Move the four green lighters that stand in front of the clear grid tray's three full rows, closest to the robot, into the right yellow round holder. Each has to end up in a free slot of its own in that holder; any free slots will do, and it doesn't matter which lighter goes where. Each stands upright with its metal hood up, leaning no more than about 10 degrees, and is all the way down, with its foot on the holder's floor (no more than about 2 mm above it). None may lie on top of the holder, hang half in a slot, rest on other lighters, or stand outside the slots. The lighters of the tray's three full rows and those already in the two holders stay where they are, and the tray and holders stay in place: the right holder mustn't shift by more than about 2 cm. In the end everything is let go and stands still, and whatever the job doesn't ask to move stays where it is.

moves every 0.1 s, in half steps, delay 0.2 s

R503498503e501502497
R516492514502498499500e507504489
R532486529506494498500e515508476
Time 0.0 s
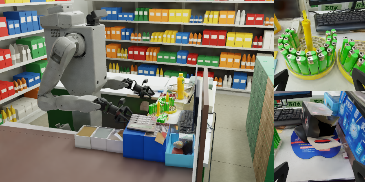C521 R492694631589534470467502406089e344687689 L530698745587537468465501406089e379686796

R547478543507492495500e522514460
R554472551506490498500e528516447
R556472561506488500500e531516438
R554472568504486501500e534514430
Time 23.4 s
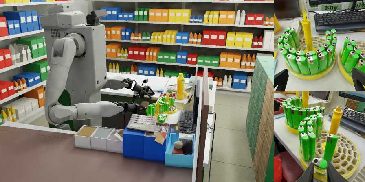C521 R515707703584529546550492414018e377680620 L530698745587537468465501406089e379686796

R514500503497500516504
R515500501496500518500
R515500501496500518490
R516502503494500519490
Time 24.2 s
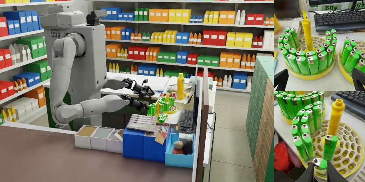C521 R519708704573552544551501414018e387682622 L530698745587537468465501406089e379686796

R513504500495500517504
R514506503495500521500
R511506500497500514490
R506504500e514494493
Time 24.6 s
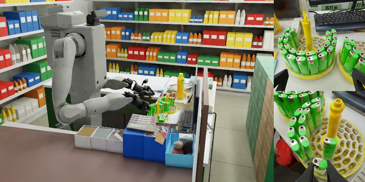C521 R522708705567561543551504414018e392682624 L530698745587537468465501406089e379686796

R502504499e507492489
R499504498
R501502496
R499502496
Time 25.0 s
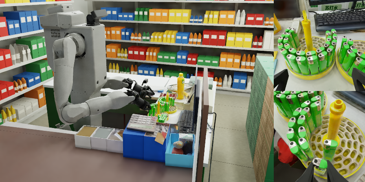C521 R523708706566562543551505414018e395682624 L530698745587537468465501406089e379686796

R499502496
R499502496
R499502498
R499502498500500500504
hold
R499502498500500500514
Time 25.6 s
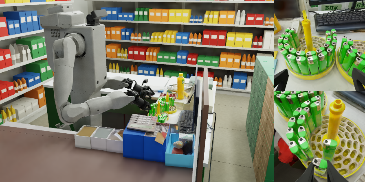C521 R523708705566562543551505414018e395682624 L530698745587537468465501406089e379686796

R500502500500500500512
R500500500500500500508
R499496504
R499496504
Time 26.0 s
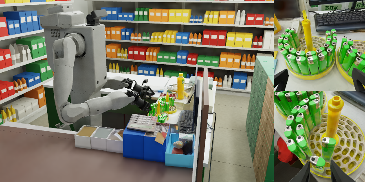C521 R522709705566562543551505414029e395682623 L530698745587537468465501406089e379686796

hold
R494478494
R486458486499502498500
R491458458500516494500
R500470434500526489500e462492482
R495494455502518493500e471490479
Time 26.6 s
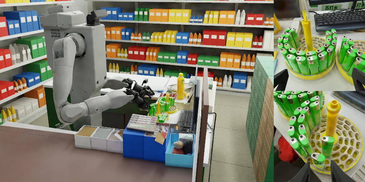C521 R522702701569561539547503412029e393681622 L530698745587537468465501406089e379686796

R496502453500518494500
R506494434500528489500
R503498454502520493500
R497506461502520493505
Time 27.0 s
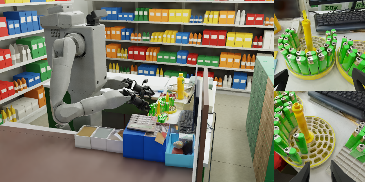C521 R523701687579556525530500405029e386680620 L530698745587537468465501406089e379686796

R503506444502526489505
R502506453501520491500e477500500
R499512462500516494500e481500500
R505508454501520491500
